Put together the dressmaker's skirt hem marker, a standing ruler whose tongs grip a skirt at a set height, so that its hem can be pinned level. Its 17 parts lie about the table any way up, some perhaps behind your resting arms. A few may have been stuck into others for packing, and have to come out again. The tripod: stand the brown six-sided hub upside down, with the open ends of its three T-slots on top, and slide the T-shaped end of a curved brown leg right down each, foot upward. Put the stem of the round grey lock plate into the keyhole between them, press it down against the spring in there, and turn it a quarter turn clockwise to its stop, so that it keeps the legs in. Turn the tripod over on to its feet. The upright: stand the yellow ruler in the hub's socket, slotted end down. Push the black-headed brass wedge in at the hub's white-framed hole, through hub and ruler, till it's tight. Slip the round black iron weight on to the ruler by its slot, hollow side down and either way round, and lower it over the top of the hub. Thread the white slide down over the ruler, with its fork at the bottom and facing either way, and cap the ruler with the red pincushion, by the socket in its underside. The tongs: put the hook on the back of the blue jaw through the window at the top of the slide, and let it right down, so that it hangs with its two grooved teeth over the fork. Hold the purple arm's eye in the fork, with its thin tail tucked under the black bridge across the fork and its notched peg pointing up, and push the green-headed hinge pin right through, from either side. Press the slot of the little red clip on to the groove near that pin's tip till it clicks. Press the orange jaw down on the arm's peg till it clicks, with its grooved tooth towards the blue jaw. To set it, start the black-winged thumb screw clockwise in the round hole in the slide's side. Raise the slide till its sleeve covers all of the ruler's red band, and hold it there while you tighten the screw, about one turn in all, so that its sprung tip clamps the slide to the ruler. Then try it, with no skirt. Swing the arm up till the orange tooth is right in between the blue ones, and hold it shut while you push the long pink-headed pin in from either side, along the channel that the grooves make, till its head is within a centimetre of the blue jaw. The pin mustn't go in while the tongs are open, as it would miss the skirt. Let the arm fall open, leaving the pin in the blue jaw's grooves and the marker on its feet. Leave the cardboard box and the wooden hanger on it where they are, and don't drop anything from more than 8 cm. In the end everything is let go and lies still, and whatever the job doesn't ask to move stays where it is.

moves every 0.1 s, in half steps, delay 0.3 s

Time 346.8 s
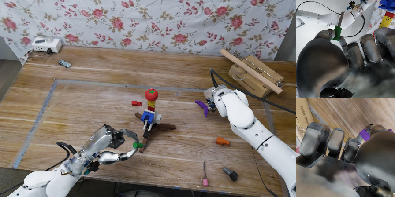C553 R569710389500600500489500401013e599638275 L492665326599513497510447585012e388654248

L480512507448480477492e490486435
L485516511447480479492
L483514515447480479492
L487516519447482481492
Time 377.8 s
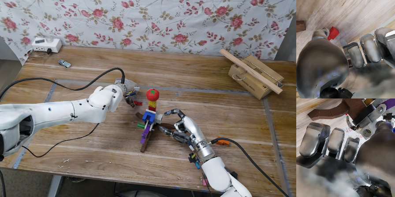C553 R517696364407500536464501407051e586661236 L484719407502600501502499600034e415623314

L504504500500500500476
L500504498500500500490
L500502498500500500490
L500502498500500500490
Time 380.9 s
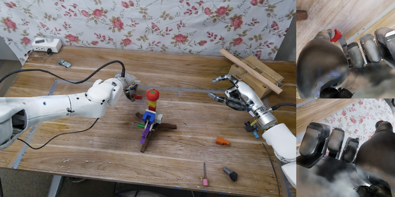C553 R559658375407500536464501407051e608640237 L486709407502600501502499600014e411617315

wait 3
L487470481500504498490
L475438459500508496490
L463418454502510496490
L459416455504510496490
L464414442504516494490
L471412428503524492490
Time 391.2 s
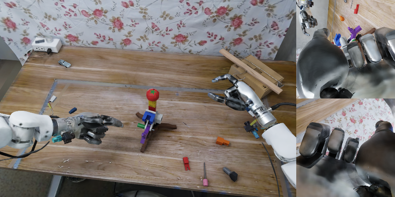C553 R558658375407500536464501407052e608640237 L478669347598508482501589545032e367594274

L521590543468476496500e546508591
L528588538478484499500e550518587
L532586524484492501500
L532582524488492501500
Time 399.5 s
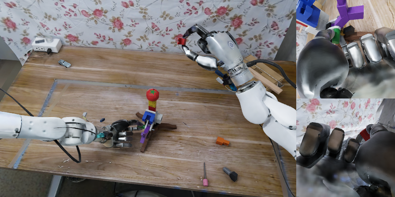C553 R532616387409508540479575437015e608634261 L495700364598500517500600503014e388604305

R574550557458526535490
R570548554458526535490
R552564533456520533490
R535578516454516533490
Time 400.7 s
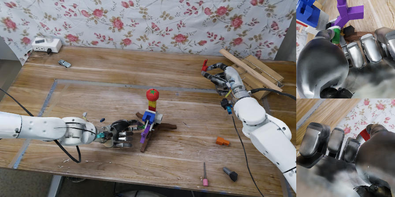C553 R555667399426511566436460434015e604643254 L495701364598500517500600503014e388604305

R431566418454494531490
R420556409456490529490
R414548405458488529490
R416548405460490529490
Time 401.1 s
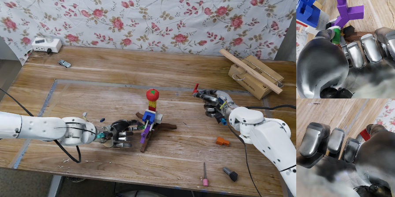C553 R547685387422517560448430452015e601646255 L495701364598500517500600503014e388604305

R420540415464490526490e492508501
R425536421467490524490e498500504
R436528436475490518490
R438520444479492513490
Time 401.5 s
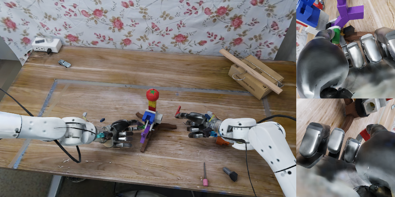C553 R529694368414515549469409473015e598649254 L495701364598500517500600503014e388604305

R439510454483492513490
R439504456485492513490e503494512
R441504458485494513490e509488511
R447510459487492511490
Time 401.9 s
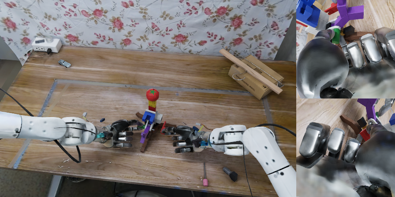C553 R515699355409512541482402488015e597650255 L495701364598500517500600503014e388604305

R468506476492496506490
R485500489
hold
hold
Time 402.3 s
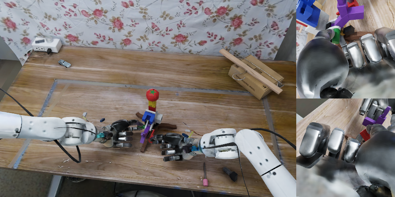C553 R503700347407507535492400498015e596650256 L495701364598500517500600503014e388604305

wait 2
R500498506498498502490
R503498512496496506490
R505498516496496506490
R503500510e511482519
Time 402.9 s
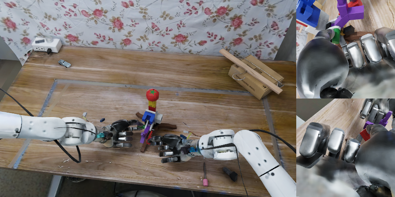C553 R503700346406506535493400498015e596650257 L495701364598500517500600503014e388604305

R500500504e513484511
hold
hold
hold
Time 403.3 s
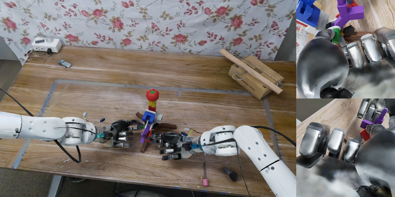C553 R504700348406504533496400500015e596649260 L495701364598500517500600503014e388604305

hold
R502500506
R505500510502500502490
R505500514
R507500514e509484515
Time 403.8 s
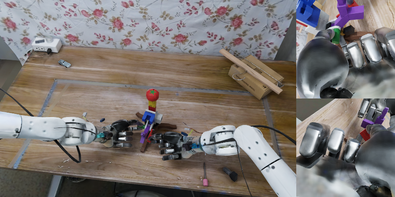C553 R504700348406504533496400500015e597648260 L495701364598500517500600503014e388604305

R507500516e511480519
R509500515
R507500512
R504500506
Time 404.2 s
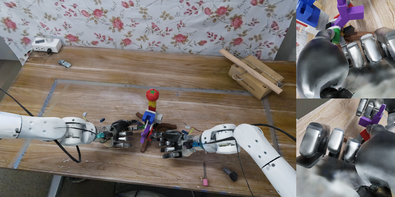C553 R505700351406503533497400499015e598647262 L495701364598500517500600503014e388604305

R504500506
R504500506
R504500506
R504500506
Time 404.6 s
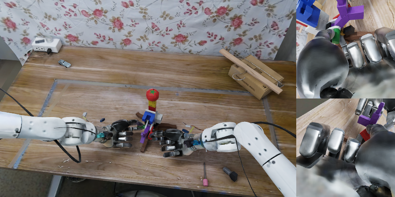C553 R505700351405503532497400499015e599645263 L495700364598500517500600503014e388604305

R504500506
R502500504
R502500504
R502500504
R502500504
R502500504
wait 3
R502500500
R500500498502498500490
R500500496
R500500494
R500500494
R498500496e508492499
R498500496e508492501
R500500494
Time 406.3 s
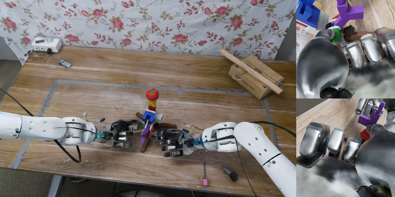C553 R505700351405503532496400498015e599645263 L495700364598500517500600503014e388604305

R498500496
R498500496
R498500496
R498500496
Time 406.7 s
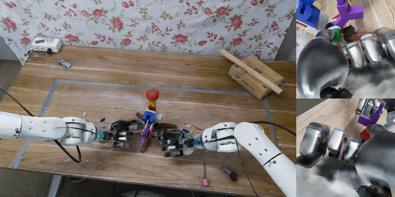C553 R505700351405503532496400498015e600644263 L495700364598500517500600503014e388604305

hold
hold
hold
R500500500500500500525 L500500500500500500524
R500498500500500500525 L500500500500500500524
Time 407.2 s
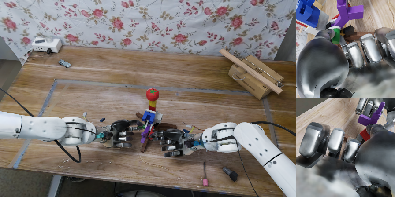C553 R505700351405503532496400498015e600644263 L495700364598500517500600503014e388604305

R500498500500500500515 L500500500500500500516
L502496504
R514498495 L484494501
R527498490 L470496500
R533500490 L464498498
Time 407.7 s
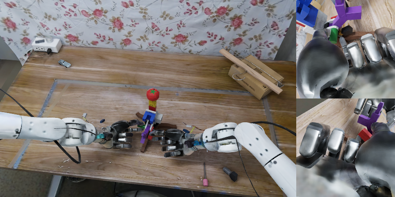C553 R505700351405503532496400498033e600644263 L495701363599500517499600502031e387604305

R519502491 L478496499
R514502493 L484494501
R514500493 L484494499
R518500493 L482496499
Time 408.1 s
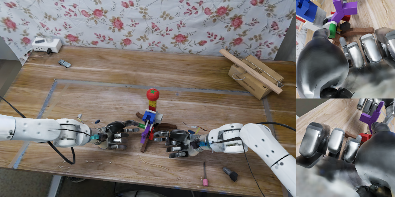C553 R511699350405503532496400498033e603642261 L489701363598500517499600502032e385603303

R516500493e514484495 L484496499
R514502493e512486495 L486496499
R514502493 L486496499
R510500493 L488496499
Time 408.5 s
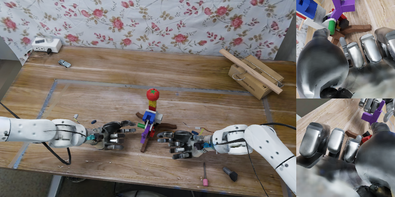C553 R514699349405503533496400498033e605640260 L486701362599500517499600502032e383602301

R506502496 L492496501
L498496502
L500496502
L500496502
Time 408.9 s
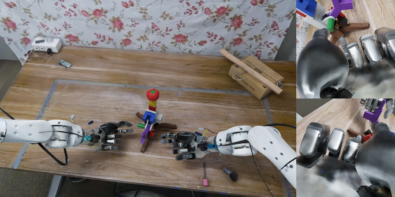C553 R516699348405503532496400498033e606638259 L484701362598500517499600502032e382602300

L500496502
L500496502
L500496502
hold
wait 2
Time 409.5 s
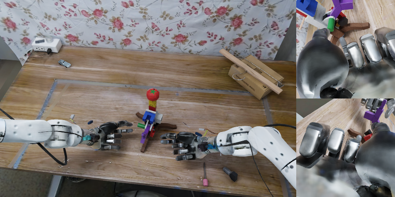C553 R516699348405503532496400498033e607637259 L484701362598500517500600503032e382602300

hold
R530494504515488483500
R561488510530478464500
R577480515535474458500
R573478511535472458500
R573486509533472458506
R571488510534472460506
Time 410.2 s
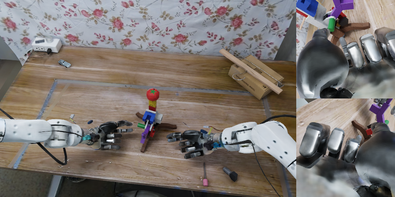C553 R524699349404515524481403484033e609633259 L484701362598500517500600503032e382602300

R571496508535472458505
R572504505535472458500
R570512504533470458500
R572520501531472458500e512474469
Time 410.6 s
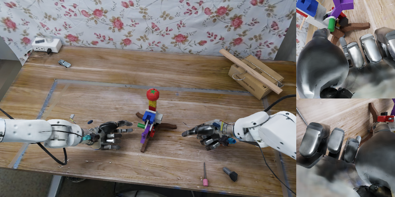C553 R541697352410543512457424451039e615621257 L484701362599500517500600503032e382602300

R570528498530472460500e510480465
R570536496530474460500
R572542495530474460500
R572546495530474460500
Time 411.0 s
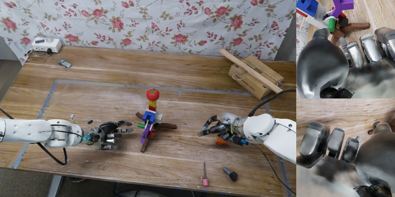C553 R555699355423564509451451427039e618614253 L484701362599500517500600503032e382602300

R572548493530476460500
R572550493528478462500
R541540487513488479500
R515526483
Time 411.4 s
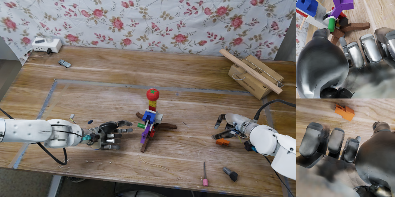C553 R571705358446583516459491409039e619611247 L484701362599500517500600503032e382602300

R502504496
hold
hold
hold
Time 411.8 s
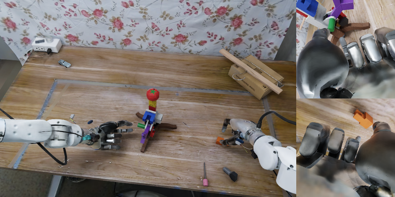C553 R576710356453587518464500407039e619612244 L484701362599500517500600503032e382602300

R506520498
R510540493
R501548492
R494542494
R488532501498502502495e487548491
R486524505498502502495e485548489
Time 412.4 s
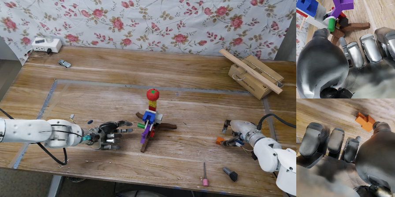C553 R578714356454587518464501407039e619615244 L484701362599500517500600503032e382602300

R488516503500502502492
R492510503500502502493
R496504502500502500470
R498502502500500500472
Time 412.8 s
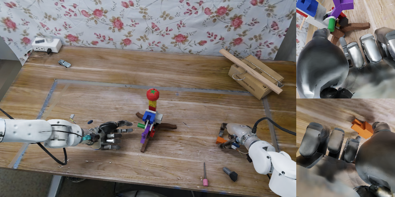C553 R576720356453587518464500407035e617622243 L484701362599500517500600503032e382602300

R498502500498500500485
R498502500498500500485
R498500500500500500485
R498476500
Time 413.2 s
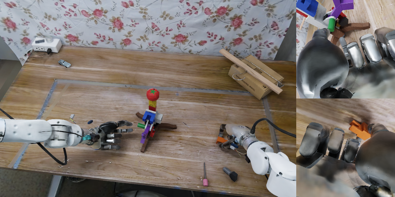C553 R575721357453587518463500407019e616624243 L484701362599500517500600503032e382602300

R498452500
R502436502e509470485
R502434502e507472482
R500464496
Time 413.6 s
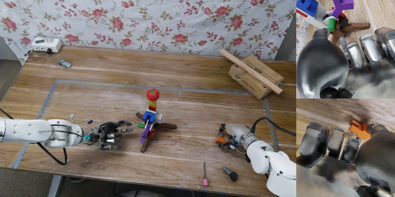C553 R574716357453586518463499407019e617622242 L484701362599500517500600503032e382602300

R502490496
R502504496
R502500498
hold
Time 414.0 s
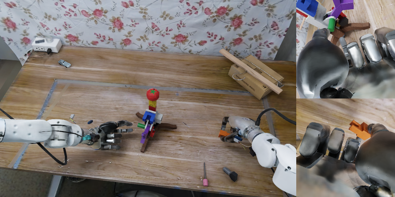C553 R575708357453586518463500407019e618618241 L484701362599500517500600503032e382602300

hold
hold
hold
R470474462502486496490 L482486503513512509500
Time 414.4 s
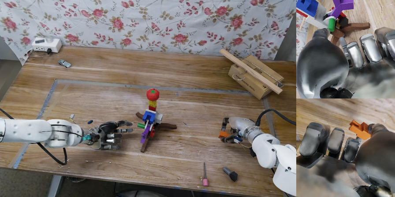C553 R575708357453587518463500407019e618615240 L484701362599500517500600503032e381601299

R439448424505470490490 L464472508523522519500
R409448418505454484490 L451462519529526522500
R394460411503444480490e499494446 L451458521531528522500
R381462419505438480490e498500466 L453458521532530524500
R388464443505446486490 L457458519534532526500
R400466466507448484490 L467458518536532526500
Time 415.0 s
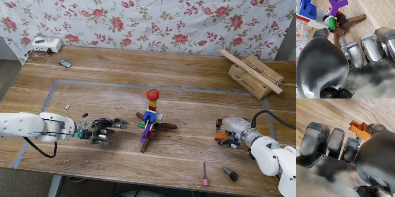C553 R561697345460591510491507401019e619608236 L477695363599513498488597523032e379595297

R398464474507446482490e500516536 L475462518536532524500
R399462486509446481490e499536546 L487470513534534524500
R396450503513446483490 L495474510534532526500
R388448507515440483490 L512480507534534526500
